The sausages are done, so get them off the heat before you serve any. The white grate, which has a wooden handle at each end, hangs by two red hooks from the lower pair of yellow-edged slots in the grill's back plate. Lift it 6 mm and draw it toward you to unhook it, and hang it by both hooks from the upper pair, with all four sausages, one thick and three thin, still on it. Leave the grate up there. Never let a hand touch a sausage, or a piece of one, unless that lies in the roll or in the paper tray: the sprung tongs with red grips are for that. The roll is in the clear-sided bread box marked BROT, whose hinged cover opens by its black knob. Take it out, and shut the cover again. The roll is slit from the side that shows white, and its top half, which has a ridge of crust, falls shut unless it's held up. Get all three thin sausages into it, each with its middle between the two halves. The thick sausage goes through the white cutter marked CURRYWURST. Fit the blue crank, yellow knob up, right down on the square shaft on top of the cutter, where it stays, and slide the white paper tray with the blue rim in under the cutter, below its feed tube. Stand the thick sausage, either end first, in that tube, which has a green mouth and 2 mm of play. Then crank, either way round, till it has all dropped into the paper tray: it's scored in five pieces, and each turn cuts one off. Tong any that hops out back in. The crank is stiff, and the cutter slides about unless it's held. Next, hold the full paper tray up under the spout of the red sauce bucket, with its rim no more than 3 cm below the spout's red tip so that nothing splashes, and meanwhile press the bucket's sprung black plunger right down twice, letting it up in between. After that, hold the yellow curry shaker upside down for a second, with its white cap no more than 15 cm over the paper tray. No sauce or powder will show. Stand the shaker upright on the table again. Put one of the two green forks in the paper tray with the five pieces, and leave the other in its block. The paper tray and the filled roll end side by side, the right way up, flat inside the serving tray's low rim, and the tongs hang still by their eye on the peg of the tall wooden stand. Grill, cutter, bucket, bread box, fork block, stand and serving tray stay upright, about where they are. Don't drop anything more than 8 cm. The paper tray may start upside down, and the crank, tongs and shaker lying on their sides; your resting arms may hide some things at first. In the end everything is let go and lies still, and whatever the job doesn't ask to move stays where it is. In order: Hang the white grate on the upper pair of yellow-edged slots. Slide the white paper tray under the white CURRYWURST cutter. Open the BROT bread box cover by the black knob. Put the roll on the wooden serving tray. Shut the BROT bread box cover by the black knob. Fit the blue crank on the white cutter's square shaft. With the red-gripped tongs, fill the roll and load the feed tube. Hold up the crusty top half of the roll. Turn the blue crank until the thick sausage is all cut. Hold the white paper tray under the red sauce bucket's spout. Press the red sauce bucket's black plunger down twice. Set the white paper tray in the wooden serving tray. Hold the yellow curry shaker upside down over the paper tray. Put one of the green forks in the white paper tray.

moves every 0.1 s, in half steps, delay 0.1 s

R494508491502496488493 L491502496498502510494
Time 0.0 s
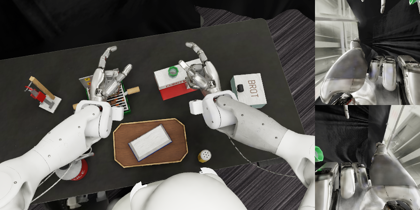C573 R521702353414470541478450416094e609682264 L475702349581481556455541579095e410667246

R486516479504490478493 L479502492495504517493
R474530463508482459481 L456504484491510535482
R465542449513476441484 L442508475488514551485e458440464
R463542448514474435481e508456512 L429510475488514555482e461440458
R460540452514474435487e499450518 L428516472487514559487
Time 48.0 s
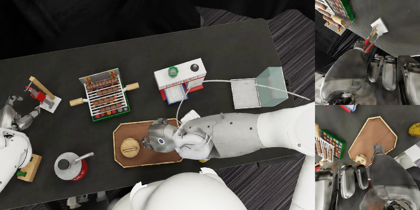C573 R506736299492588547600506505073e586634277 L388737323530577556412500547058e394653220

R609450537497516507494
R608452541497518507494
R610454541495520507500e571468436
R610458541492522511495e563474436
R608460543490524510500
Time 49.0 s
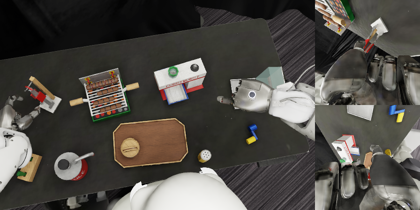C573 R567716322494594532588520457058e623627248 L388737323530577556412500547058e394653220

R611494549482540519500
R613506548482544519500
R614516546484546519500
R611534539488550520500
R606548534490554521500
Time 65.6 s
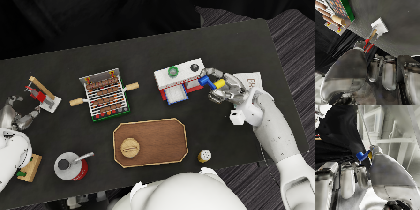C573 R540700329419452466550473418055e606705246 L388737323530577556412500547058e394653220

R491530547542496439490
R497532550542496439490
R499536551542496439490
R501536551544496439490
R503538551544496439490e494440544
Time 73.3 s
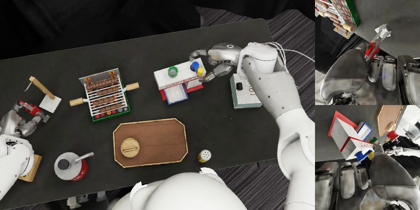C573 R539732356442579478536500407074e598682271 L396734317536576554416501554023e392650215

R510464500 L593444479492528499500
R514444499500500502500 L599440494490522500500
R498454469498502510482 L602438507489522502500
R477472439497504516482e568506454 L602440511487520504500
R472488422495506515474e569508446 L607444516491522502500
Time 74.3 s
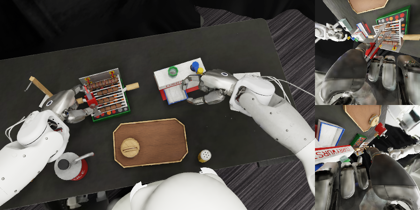C573 R525723327427565479531504405028e617686254 L451712320557579522456506590023e393646220

R418540416503502507500 L539524518513524496500
R415546419505502507500 L527514509507514497500
R411544420503504507500 L511506504502506498500
R411544422501508506500e469536500
R410544426495514505500e461540501
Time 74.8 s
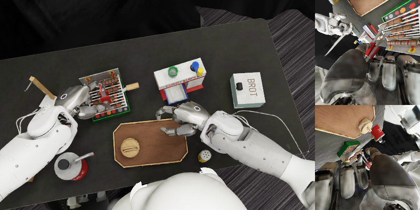C573 R502735304422561484526508404025e614696249 L459715324562576518472500596023e396649227

R413540431491518504500
R425532443489520504500
R439526458485524503500
R456516472489518502500
R475506483493508503500
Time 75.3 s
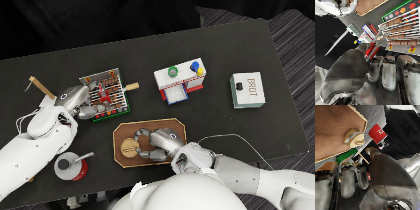C573 R483745290419558493508500400025e603707247 L459716324562576518472500596023e396650227

R489502492
R496500497
hold
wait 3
R494506499 L498512500
R490516498 L498522498
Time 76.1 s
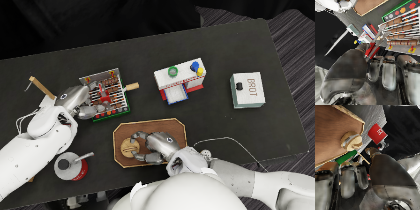C573 R480746288418557494506498400025e600709247 L458716324562576518472500596023e396650227

R488520498 L500524498
R486522497 L500524500
R488518498 L500522500
R490514498 L500518500
R492512499 L500510500
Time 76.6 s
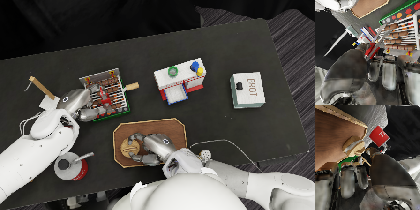C573 R477752288418557494506497400025e597711246 L458722324562576518472500596023e396652229

R492512499
R496506499500498500494 L502500500500500500495
R498500500500498500494 L502500500500500500495
R500500500500500498495 L500502500500500500495
L502500500
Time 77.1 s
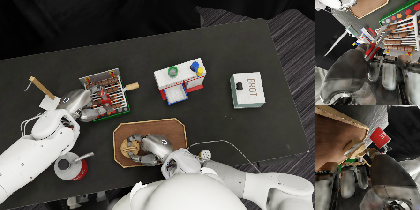C573 R476753288418557493506497400018e595712246 L458723324563576518472500596019e397652229

R500500498500500500494e500508488 L502498500500500500494
R500500498500500500495e498508487 L502500500500500500495
R498500498500500500488 L502500500500500500488
R500500500500500500491 L502500500500500500488
R500500500500500500492 L502500500500500500488
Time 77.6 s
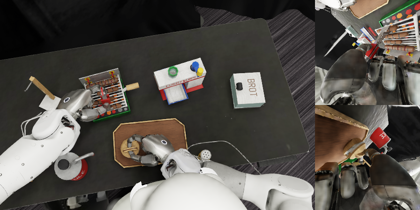C573 R476753287418557494506498400011e595713245 L459723324563576519472500596015e397652230

R500500500500500500492
R500500500500500500492
hold
hold
hold
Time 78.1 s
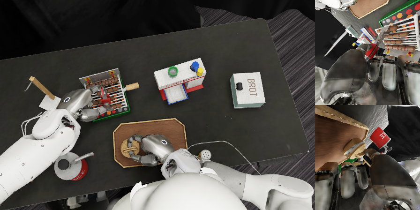C573 R476753287418557494506497400010e595713245 L459723324563576519472500596015e396652229

R499496504488500498492 L500486500
R499492506476500496492 L500472500
R498490510467500492492 L496456487497500495490
R498488512459500490492 L495444473492500490490
R497488514459500490492 L491444450485500481490
R497490514463500491492 L489448429480500476490
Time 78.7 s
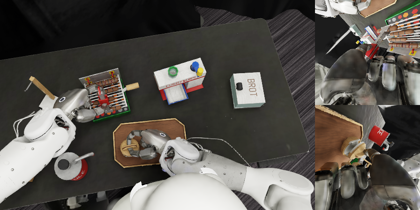C573 R475751290422558477505469405010e593710250 L459713319567573514473507596015e394648223

R497492514463500491492 L495462418488498475490
R497494514463500491492e485468548 L504476415496496477490
R497494514463500491492e491430582 L513502419510492481490
R499494518461500491492 L520520424521490486490
R498496520461500491493 L522526439522492492490
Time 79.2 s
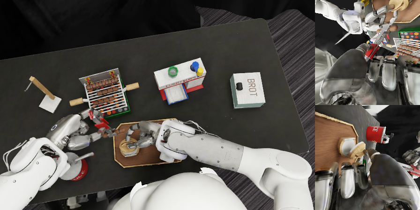C573 R474748294426551456502437422010e589701262 L461707297580558515472514595015e391645205

R499498518461500489493 L521526453519492495490
R497500516463500489493e462436550 L528536450525492499490
R497500516465500491493 L533546443532492502490
R497502516463500491493 L540558450532494514490
R497504516459500490493 L544568459532496526490
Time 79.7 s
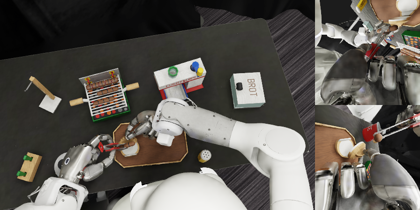C573 R473748299430537439496413451010e579685276 L468718282578552535465489593015e391649205

R500504512469500490493e441450524 L540564481524498535490
R499504508483498493493e455466514 L535560496519500540490
R500504502493498497493 L526542503513500531490e511556504
L518526501507500520490e508556459
L503518496500500508490
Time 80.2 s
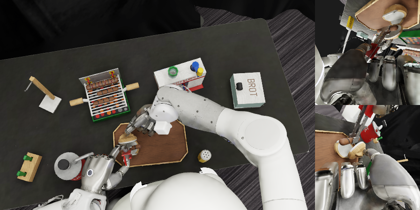C573 R473748301432528433492405469010e568676280 L477731280561564546472463588015e394663214

Re493486505 L499508496
Re493486505
hold
hold
hold
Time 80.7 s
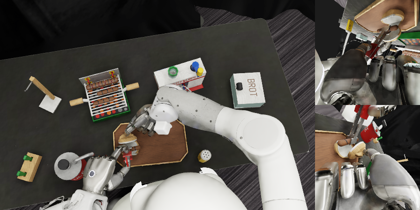C573 R473748301431528433492405469010e567674281 L477733279559566546473463589015e394666210

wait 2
L497508504502506500490
L493516505504514501490
L493520507504512501490
L494520509504510501490
L499518508502506500490e504520491
L499516506e505522485
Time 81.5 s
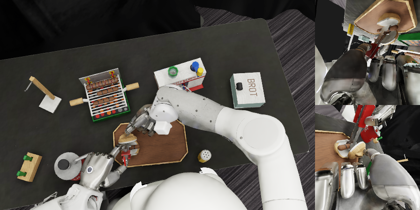C573 R473748301431528433492405469010e567674281 L475737281563565543481460589015e395667211

L500518502
L501512504
L502506502500500500514
L500500500
L500498498500500500510
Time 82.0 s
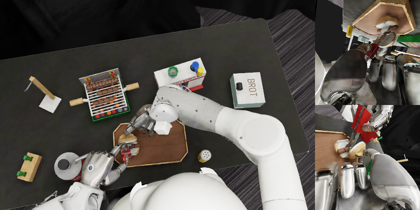C573 R473748301432528433492405469010e567674281 L475740282563565543481460590019e395671209

L500498498e501506482
Le501508482
L501502496
hold
hold
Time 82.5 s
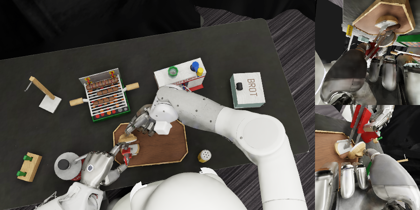C573 R473748301432528433492405469010e567674281 L475739282563565543481460590023e395671207

hold
hold
hold
hold
L501486494
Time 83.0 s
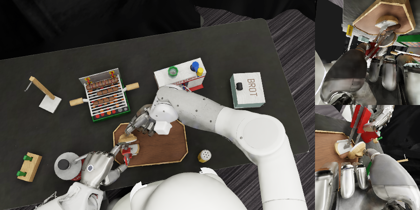C573 R473748301432528433492405469010e567674281 L475739282563565543481460590023e395671207

L502472488
L499454486496500499500
L495438481494498497500
L480420486485494495500
L467410494473490493500
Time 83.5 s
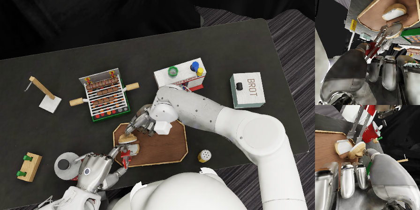C573 R473748301432528433492405469010e567674281 L475727278564565540479464591023e393662204

L464432520477492494500
L464456540480494496500
L472474542486496497500
L478486541490498498500
L473494566490500498500
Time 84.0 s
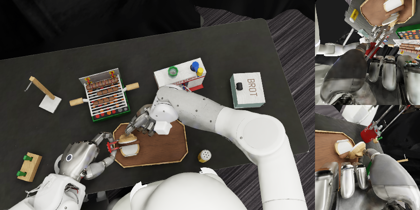C573 R473748301432528433492405469010e567674281 L466714285565569531472483595023e391647201

L467496589488500498500
L468498604491500496500
L469504612492500499500
L476506609492500499500
L479506604494502497500
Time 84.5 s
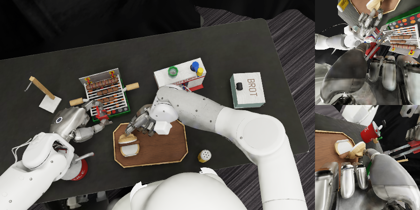C573 R473748301432528433492405469010e567674281 L457714311566571524472493596023e392657210

L482506584496502497500
L487504569496502499500
L494502544
L497498528
L497500514
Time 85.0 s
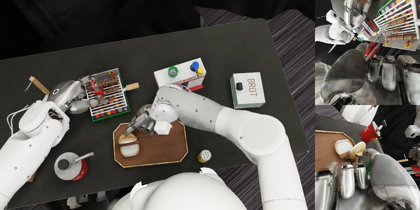C573 R473748301432528433492405469010e567674281 L453716330566572521473497596023e397666222

hold
hold
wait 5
L496508499492500499500
L492518499486500499500
L496520499492500500500
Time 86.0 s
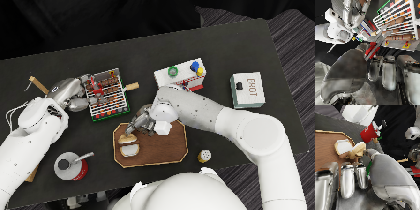C573 R473748301432528433492405469010e567674281 L452717331567572518473500596023e397667224

L500522500
L500522500
L500518500
L502510500500500500495
L502504500500500500495
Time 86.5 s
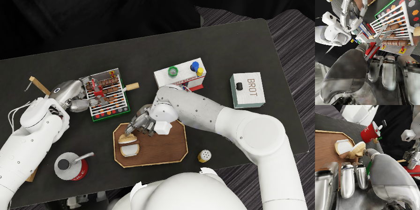C573 R473748301432528433492405469010e567674281 L452722331567573516473503596023e398668225

L502500500500498500495
hold
L500502500500500500494
L500502500500500500495
L502500500500500500488
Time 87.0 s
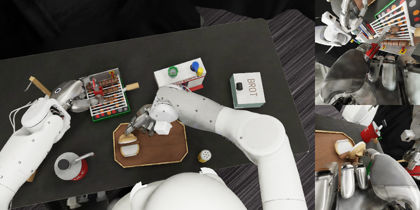C573 R473748301432528433492405469010e567674281 L452722331567573517473502596015e398668225

L502500500500500500488
L500500500500500500488
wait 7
L500484500
R502502500 L500468500
L499448486493496493490
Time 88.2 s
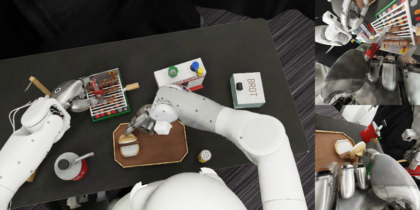C573 R473748301432528433492405469010e567674281 L452720331567573517473503596015e398667224

Re487474506 L498436469488494486490
Re482468507 L495434448484490477490
L495438428477486471490
L502470415485490483490
L513498407495492493490
